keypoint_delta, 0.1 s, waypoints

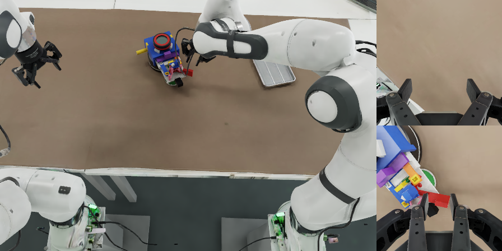R 35 908 729, -26 97 5, 94 26 -22, 37. L -440 793 562, 5 100 -1, 61 -2 80, 84. Camera 1031, 2 90 44, 100 -2 0

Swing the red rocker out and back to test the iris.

R500499499496500502504502500 L496494498485502497488497506
